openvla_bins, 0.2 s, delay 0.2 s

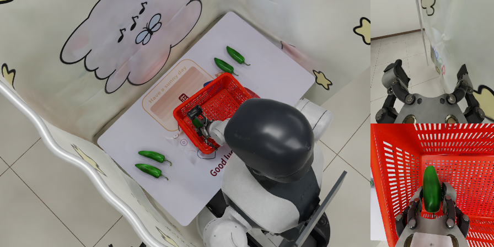R 72 15 1615, -38 -8 92, 75 -62 25, 45. L -203 391 1206, -45 -76 48, 89 -45 11, 121. Camera 1608, 0 -26 -97

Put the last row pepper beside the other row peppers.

109 121 98 137 116 115 83 128 128 128 128 128 128 255
